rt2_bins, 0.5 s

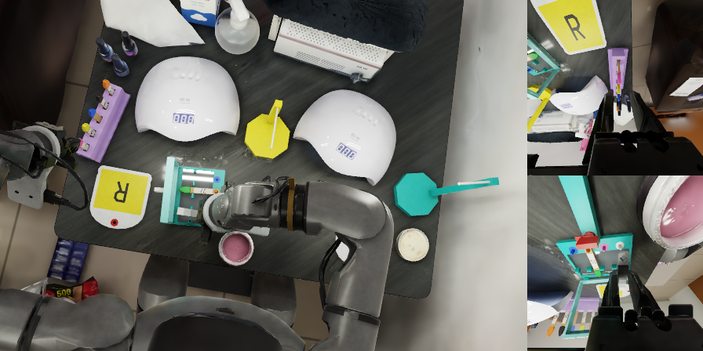R 177 54 54, -6 32 -95, -100 -1 5, 13. L 253 285 128, 33 -7 -94, 19 98 0, 22. Camera 146 30 859, 15 -9 -99, 17 -98 11

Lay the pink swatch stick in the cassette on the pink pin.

0 123 130 123 110 120 141 230 128 128 128 128 128 128 185
